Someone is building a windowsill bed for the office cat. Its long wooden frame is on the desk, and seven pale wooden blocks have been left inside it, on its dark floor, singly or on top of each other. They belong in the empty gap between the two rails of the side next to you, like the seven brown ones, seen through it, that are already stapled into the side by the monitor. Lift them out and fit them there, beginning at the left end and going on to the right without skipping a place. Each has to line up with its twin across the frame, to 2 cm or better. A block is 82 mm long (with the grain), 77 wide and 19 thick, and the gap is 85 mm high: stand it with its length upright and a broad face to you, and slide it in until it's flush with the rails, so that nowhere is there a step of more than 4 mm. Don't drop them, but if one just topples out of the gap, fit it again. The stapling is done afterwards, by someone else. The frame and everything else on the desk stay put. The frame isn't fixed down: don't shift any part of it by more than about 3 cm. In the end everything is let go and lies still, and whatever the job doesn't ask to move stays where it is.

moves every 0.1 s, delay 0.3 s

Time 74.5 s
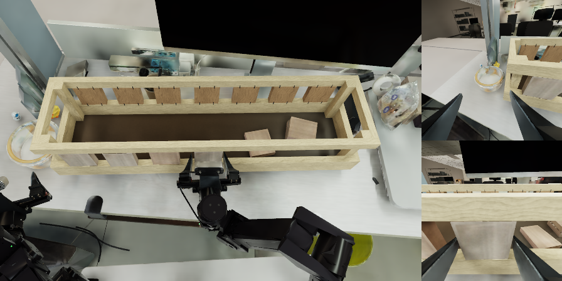C562 R503689339495507600600500505086 L384678315470525592595500531086

hold
R501498494
R502497489
R503494485
R503493485
R506490485497501500500
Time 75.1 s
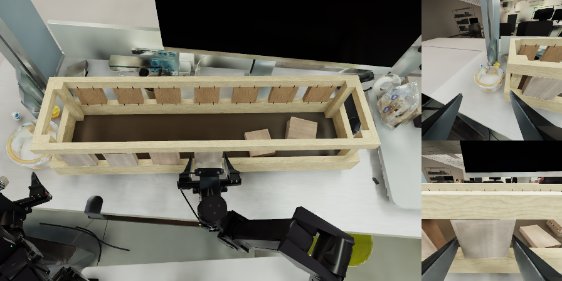C562 R504689338495507600600499506087 L384678315470525592595500531086

R509486485493501500500
R512482489489502499500
R514481492486502498500
R517479495484501497500
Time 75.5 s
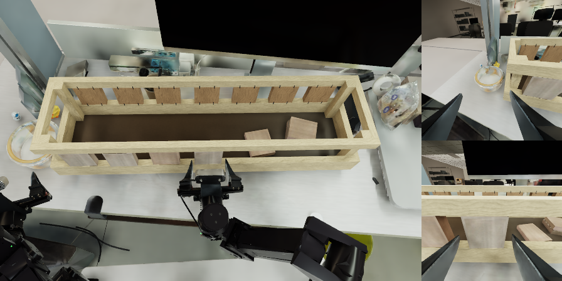C562 R505684331494510599600500506087 L384678315470525592595500531086

R518479496482500497500
R520478500480500497500
R522477502478500496500
R524481508476500496500
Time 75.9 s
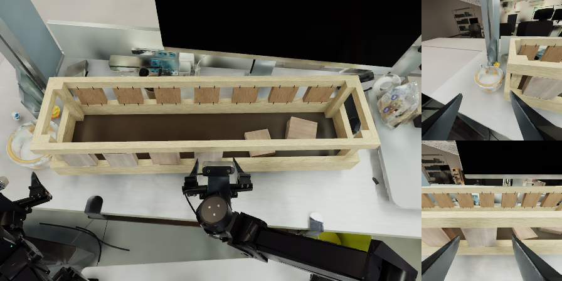C562 R510674329495527596600500505087 L384678315470525592595500531086

R525485512476499496500
R525493517476499497500
R523499520475498497500
R522506523476498497500
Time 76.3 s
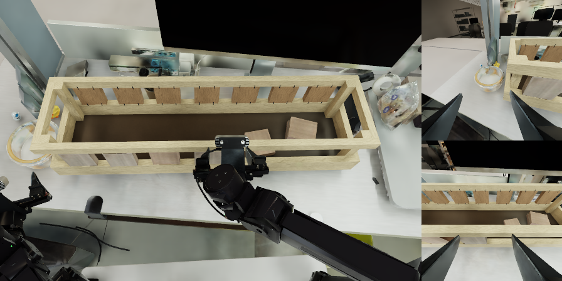C562 R516665332496549587600500505087 L384678315470525592595500531086

R522510524476497497500
R514509513484497497500
R513512512485497498500
R513515517483497498500
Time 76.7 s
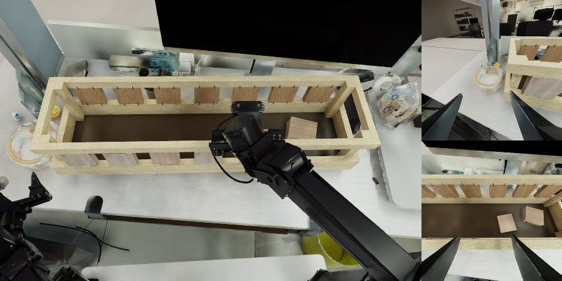C562 R525663343496572570600500505087 L384678315470525592595500531086

R514513515486498498500
R513517510484497498500
R514519513482496498500
R514519510485498498500
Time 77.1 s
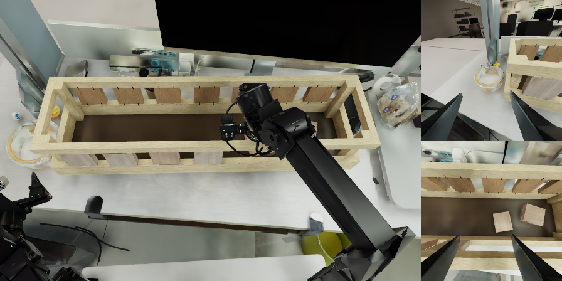C562 R532669351497585552600499507087 L384678315470525592595500531086

R514523505484497498500
R514524506483496498500
R513522504485497498500
R514525497484497498500
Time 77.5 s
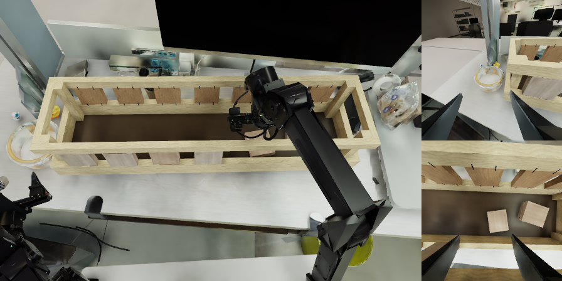C562 R535676357496593536599500510087 L384678315470525592595500531086

R512524495484495498500
R511523494486496498500
R512521492487496498500
R508515491489496499500
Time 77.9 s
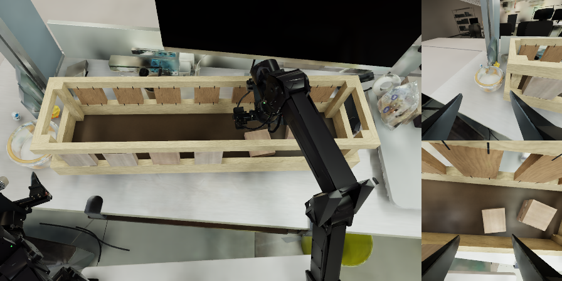C562 R540684359497598520599500513087 L384678315470525592595500531086

R506516491490497499500
R506513491491497499500
R506509493493498499500
R504507493495499499500
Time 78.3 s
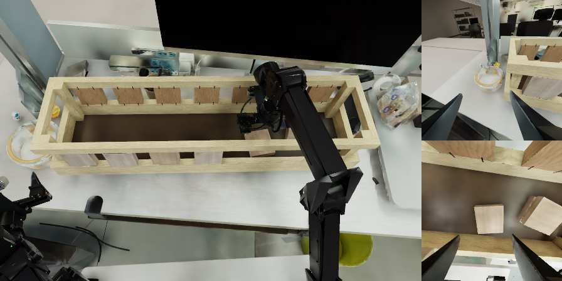C562 R544693358499600505598500517087 L384678315470525592595500531086

R502506494497499500500
R502506495
R501504496498499500500
R501502497
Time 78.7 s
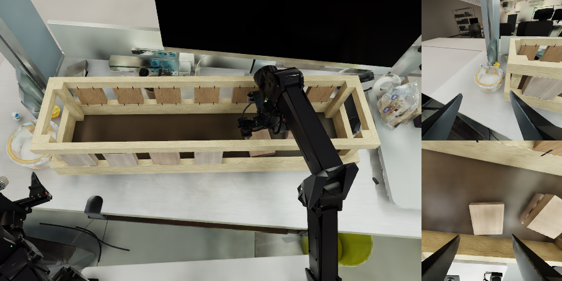C562 R545698357500600499598500519087 L384678315470525592595500531086

R501501496
R501500496
R501497497
R501496497
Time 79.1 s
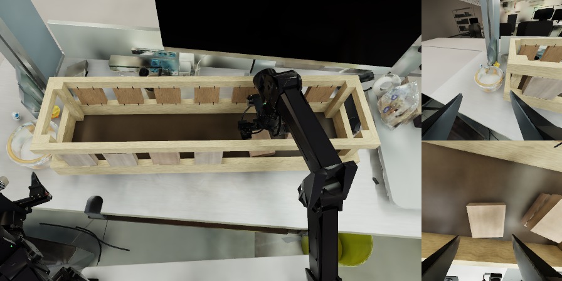C562 R545700357500600497598500520087 L384678315470525592595500531086

R501496497
R501496496
R501496496
R500497497
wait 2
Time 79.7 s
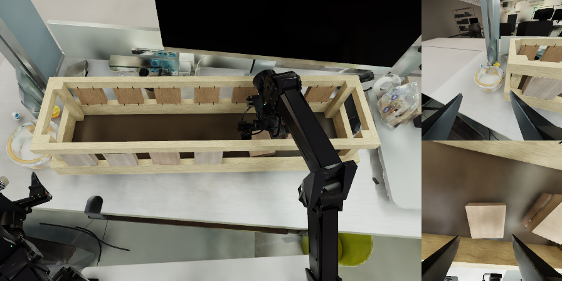C562 R545700356500600497598501520087 L384678315470525592595500531086

hold
R500507501497500499500
R500514502495500499500
R500524501493500498500
R500528500494500498500
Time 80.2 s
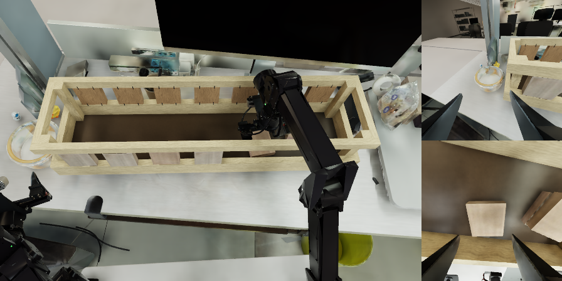C562 R545700356500600496598501520087 L384678315470525592595500531086

R500524500497500499500
R499521501
R499515502
R499510503
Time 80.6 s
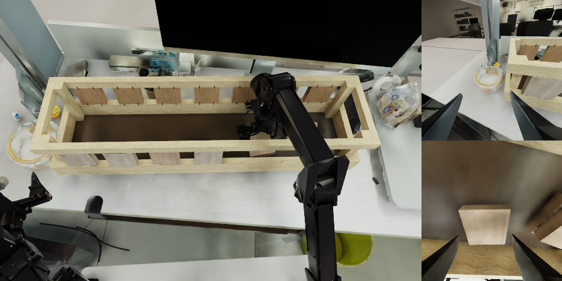C562 R545707356502599489598500520087 L384678315470525592595500531086

R500505503
R500504502
R500503501
R500502501
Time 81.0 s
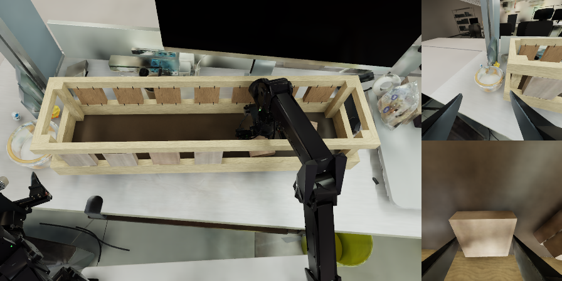C562 R545712356502599489598500520087 L384678315470525592595500531086

R500502501500500500460
R500501501500500500460
R500501501500500500460
R500501500500500500460
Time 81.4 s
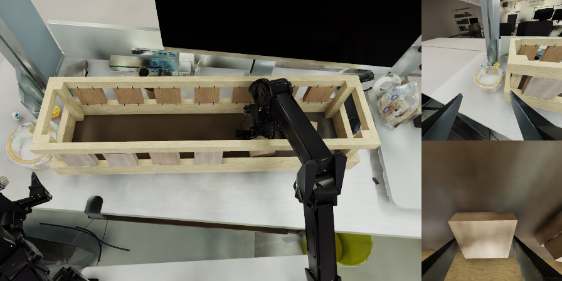C562 R545712356502599489598500520077 L384678315470525592595500531086

R500491501501500500460
R499481501502501500490
R498465501507503501490
R498454501512504502490
